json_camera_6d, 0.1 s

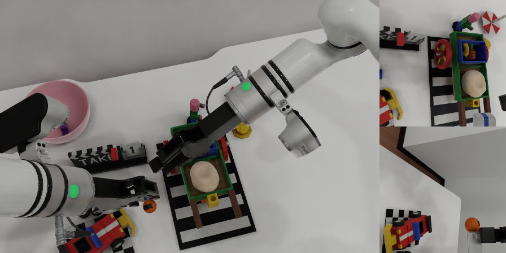R -39 57 596, -78 59 21, -39 -19 -90, 30. L -72 104 580, 46 20 87, 85 -37 -37, 32. Camera 804, 0 -46 -89
{"right": {"position": [-0.039, 0.057, 0.596], "rotation": [0.493, 0.786, -0.373, -0.387, -0.186, -0.903], "gripper": 0.030}, "left": {"position": [-0.072, 0.104, 0.580], "rotation": [-0.246, -0.909, 0.337, 0.854, -0.368, -0.368], "gripper": 0.032}}

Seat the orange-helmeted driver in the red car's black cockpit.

{"right": {"position": [-0.050, 0.067, 0.599], "rotation": [0.495, 0.788, -0.366, -0.367, -0.193, -0.910], "gripper": 0.030}, "left": {"position": [-0.072, 0.104, 0.580], "rotation": [-0.245, -0.909, 0.337, 0.854, -0.367, -0.369], "gripper": 0.000}}
